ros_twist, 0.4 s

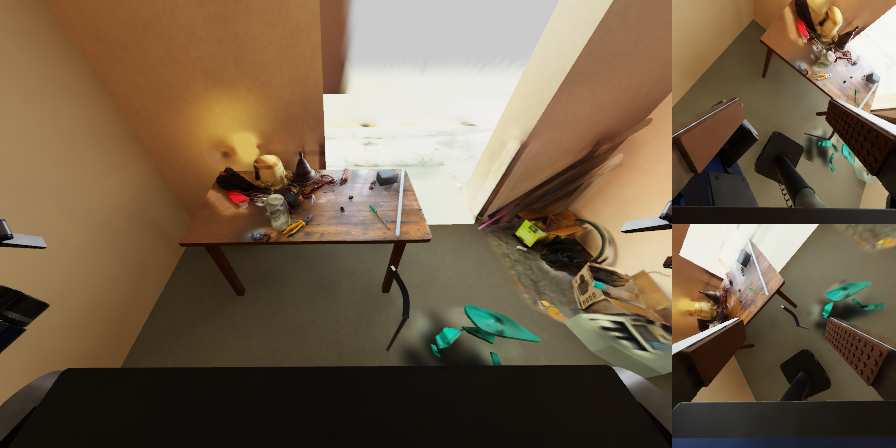R 255 -513 672, 56 9 -82, -53 -73 -43, 75. L 243 526 662, 55 1 -83, 49 -81 32, 75. Base. Camera 20 1 973, 69 0 -72, 0 -100 0

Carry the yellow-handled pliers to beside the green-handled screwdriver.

right_twist: {linear: {x: 0.000, y: 0.000, z: 0.000}, angular: {x: 0.00, y: 0.00, z: 0.00}}
right_gripper: {position: 0.075}
left_twist: {linear: {x: 0.000, y: 0.000, z: 0.000}, angular: {x: 0.00, y: 0.00, z: 0.00}}
left_gripper: {position: 0.075}
cmd_vel: {linear: {x: 0.051, y: 0.003}, angular: {z: -0.029}}
